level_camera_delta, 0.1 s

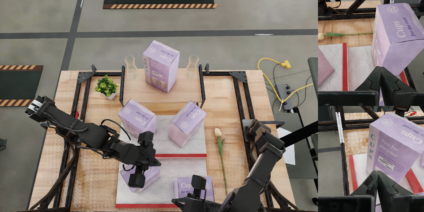R 50 754 -8, -81 53 23, 22 -7 97, 0. L -10 745 113, 76 62 -17, -16 -7 -98, 0. Camera 1023, -1 91 42, 100 1 0

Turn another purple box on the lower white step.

R490500504499498498500 L486500504499495500500
